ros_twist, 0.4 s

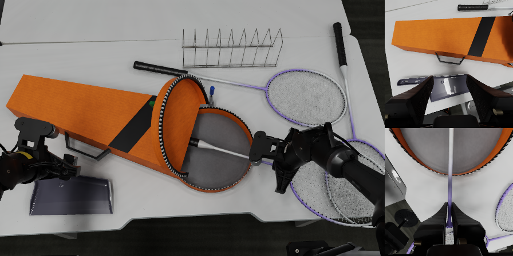R 241 -249 70, 6 3 -100, 93 -36 5, 7. L 257 286 166, 45 -12 -89, -25 -97 0, 72. Camera -1 6 908, 39 -4 -92, -5 -100 2

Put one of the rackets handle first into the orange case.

right_twist: {linear: {x: 0.056, y: 0.132, z: -0.015}, angular: {x: 0.03, y: -0.02, z: -0.02}}
right_gripper: {position: 0.000}
left_twist: {linear: {x: 0.000, y: 0.000, z: 0.000}, angular: {x: 0.00, y: 0.00, z: 0.00}}
left_gripper: {position: 0.072}
